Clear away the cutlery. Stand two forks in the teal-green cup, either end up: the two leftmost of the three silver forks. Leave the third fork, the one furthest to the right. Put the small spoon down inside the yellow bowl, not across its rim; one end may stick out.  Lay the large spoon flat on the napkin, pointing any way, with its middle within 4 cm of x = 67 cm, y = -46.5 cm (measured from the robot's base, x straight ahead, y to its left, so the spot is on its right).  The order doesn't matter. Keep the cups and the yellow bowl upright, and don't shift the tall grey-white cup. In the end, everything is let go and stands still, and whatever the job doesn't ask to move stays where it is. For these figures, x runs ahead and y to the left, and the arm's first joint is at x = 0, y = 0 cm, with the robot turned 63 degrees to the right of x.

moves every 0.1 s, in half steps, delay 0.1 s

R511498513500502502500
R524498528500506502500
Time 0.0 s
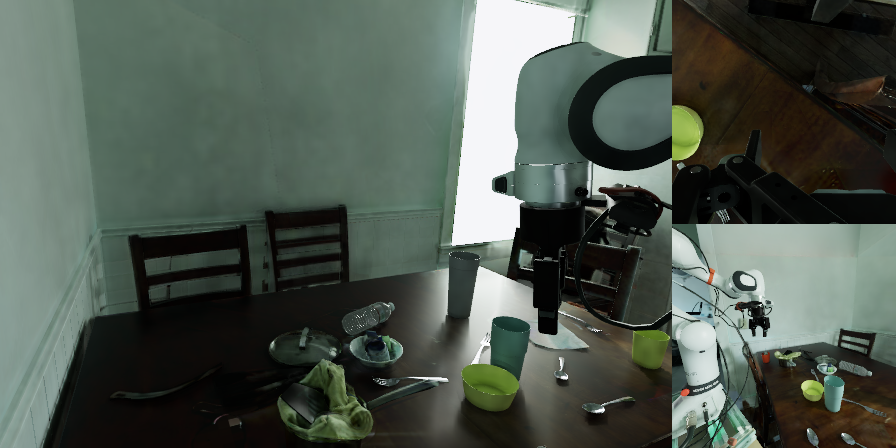C513 R575564377514599500447508415088e654479297

R556494564502514504500
R586492598503520508500
R606488625505524510500
R617486638505526512500
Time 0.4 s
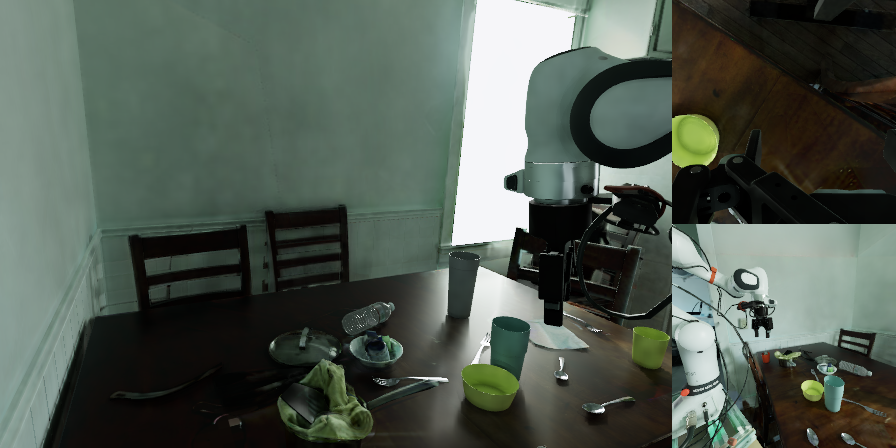C513 R582564385512599499441506420088e653479296

R619484644505528510500
R619484646505528508500
R619484648505528508500
R619486650506526506500
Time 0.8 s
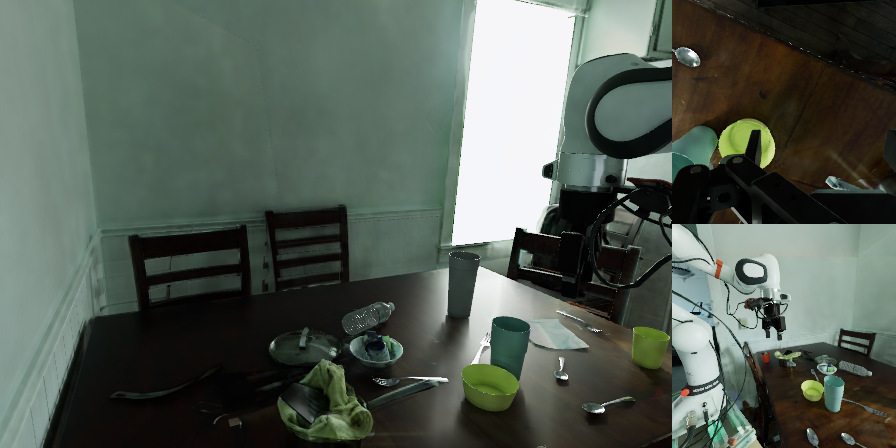C513 R600563404504600501429504430088e649477297

R622486652506526504500
R624488654506526504500
R626488656506528502500
R628488657506528502500
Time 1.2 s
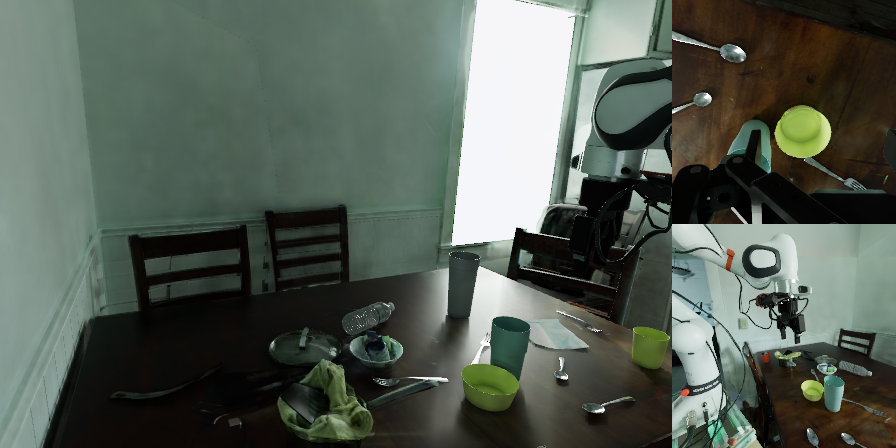C513 R617561424498600504419501441088e644472306

R622488652506526502500
R617488648506526504500
R598490631504522504500
R583490616504518502500
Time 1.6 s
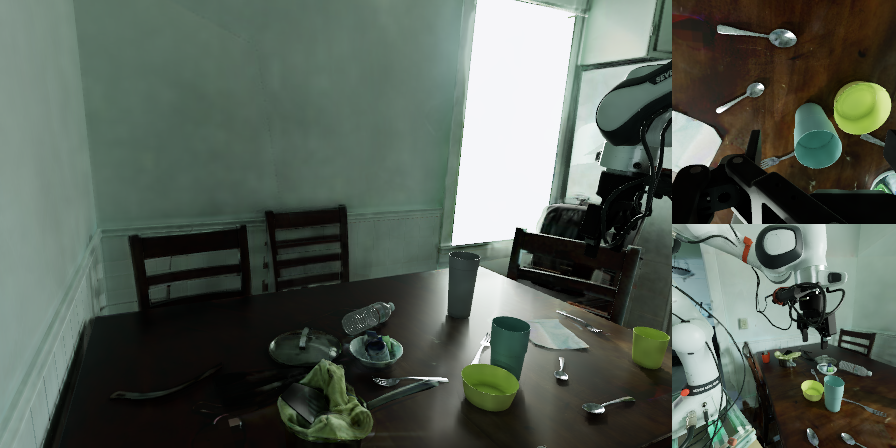C513 R635559443496600508411500454088e638467320

R558492592504512500500
R540492571502508500500
R521494547
R512494533
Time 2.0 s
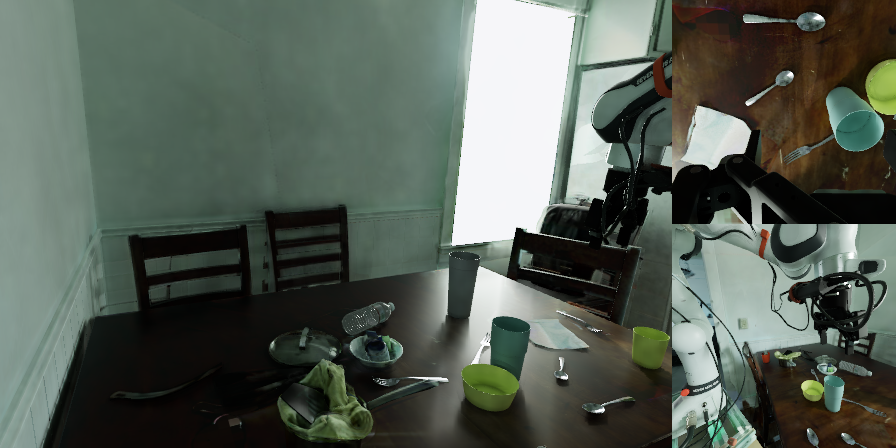C513 R644559454496600509408499461088e633466331

R505494520
R503492516
R501492512
R501492512
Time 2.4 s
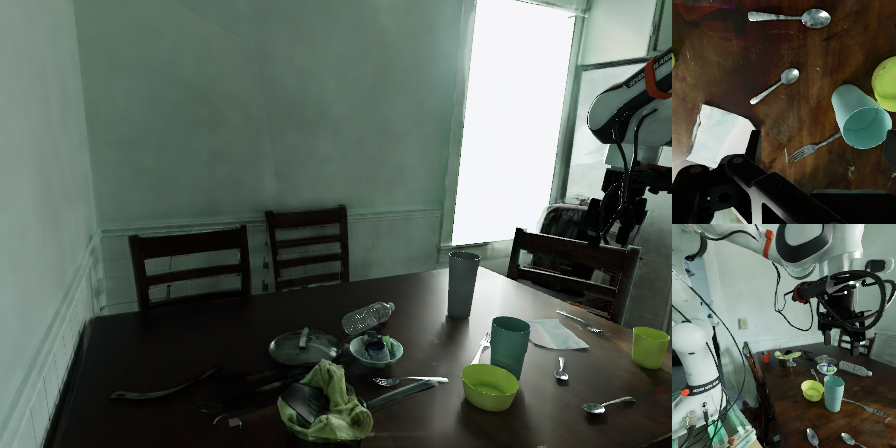C513 R645559456496600509408500462088e631466334

R501494510
R502496506
hold
hold
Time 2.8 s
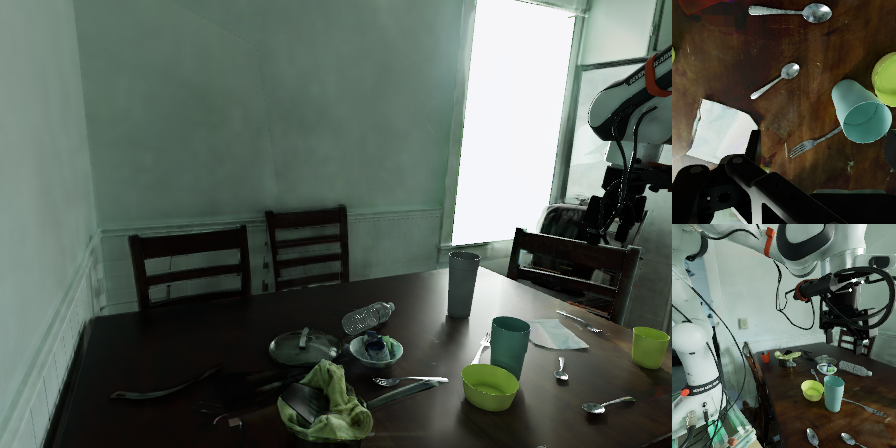C513 R645558457495599510408499461088e631466335

hold
hold
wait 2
R502516504500500500460
R503534512500500500460
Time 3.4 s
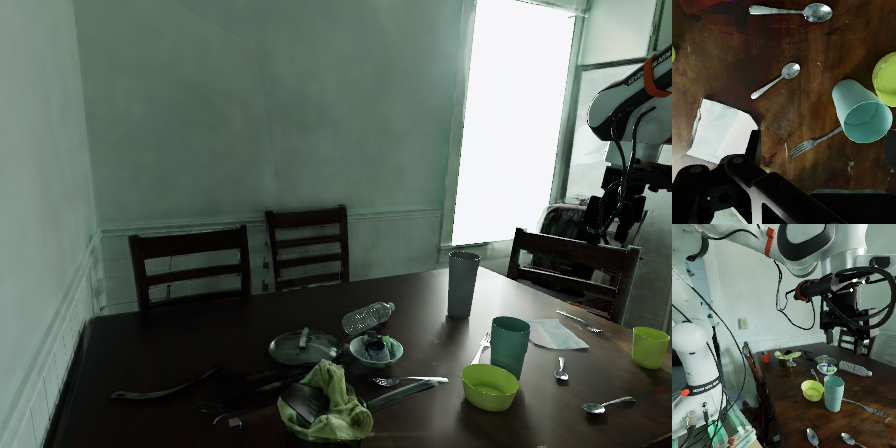C513 R645558457495599509408499461087e631466336

R506576528498508498460
R511614545494516496465
R515638553487530491475
R520648557479542487484
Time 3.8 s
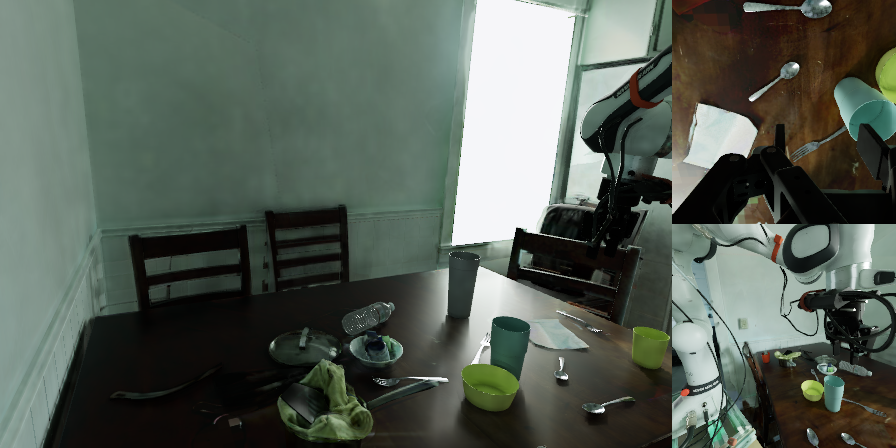C513 R645567460494599508406497466052e626467343

R524646564473550486494
R528642570471558486500
R532644570469562488500
R532648566464566492500
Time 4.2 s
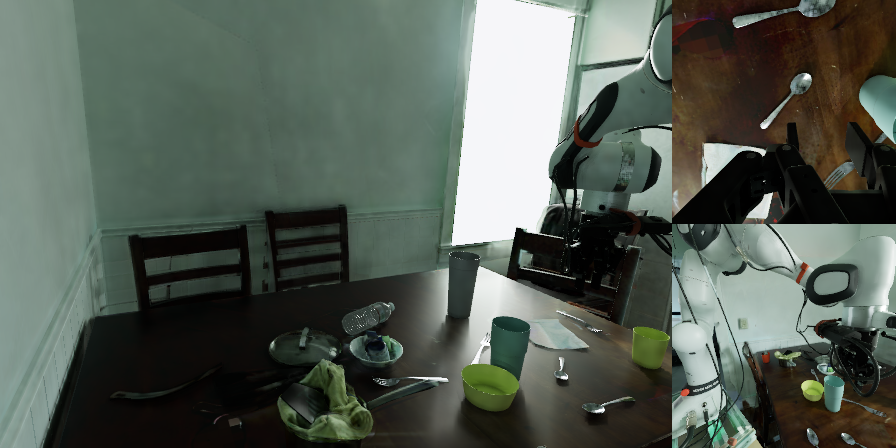C513 R646587467497600497401497489040e613475364

R530654566462568496500
R528658566462570500500
R526654566464568504500
R526646564468566506500
